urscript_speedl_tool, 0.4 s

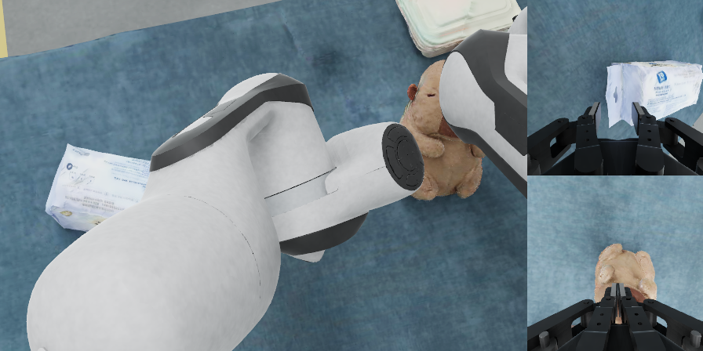R 292 772 359, -1 100 0, -92 0 -39, 1. L -37 874 279, -54 84 11, -82 -55 18, 37. Camera 1003, 0 94 35, 100 0 0

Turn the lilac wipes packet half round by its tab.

speedl(in_tool([0.011, 0.005, 0.000, 0.00, 0.00, 0.00]), a=5) # right
rq_move(255) # right
speedl(in_tool([-0.009, -0.031, 0.077, -0.30, -0.01, -0.01]), a=5) # left
rq_move(145) # left
